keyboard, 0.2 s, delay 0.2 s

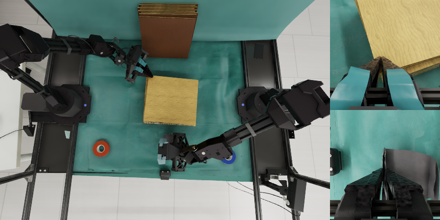R 38 732 -59, -43 90 -2, 5 5 100, 3. L -51 703 286, 79 52 -34, -39 -1 -92, 0. Camera 794, 2 98 17, 100 -2 0

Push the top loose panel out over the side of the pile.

R> d2 f13 x3 L> a13 f1 s22 q7
